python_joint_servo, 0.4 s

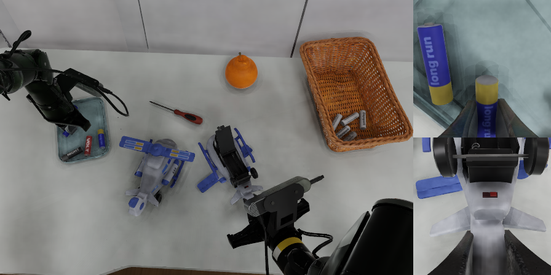R joints 58 118 -18 28 -62 4, 259 -73 61, 72 41 -56, 49 -87 0, 16. L joints 6 131 -89 -1 51 33, 427 358 20, -1 1 -100, -42 -91 0, 13. Camera 16 0 761, 48 4 -88, 7 -100 0
right.servo_j([1.008, 2.068, -0.309, 0.489, -1.086, 0.069])
right.gripper.move(0.016)
left.servo_j([0.111, 2.295, -1.561, -0.013, 0.887, 0.584])
left.gripper.move(0.013)

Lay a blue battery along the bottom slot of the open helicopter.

right.servo_j([1.004, 2.051, -0.314, 0.492, -1.043, 0.054])
right.gripper.move(0.000)
left.servo_j([-0.164, 2.121, -1.527, 0.043, 0.930, -0.065])
left.gripper.move(0.007)
